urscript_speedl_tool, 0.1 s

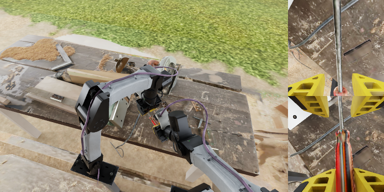R 67 644 341, -43 64 63, 83 0 55, 19. L 16 628 415, -7 100 2, 84 5 54, 32. Camera 777, 0 78 63, 100 0 0

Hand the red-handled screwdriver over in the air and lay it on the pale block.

speedl(in_tool([0.000, 0.000, 0.000, 0.00, 0.00, 0.00]), a=5) # right
rq_move(254) # right
speedl(in_tool([-0.003, -0.001, 0.016, 0.00, 0.00, 0.00]), a=5) # left
rq_move(170) # left
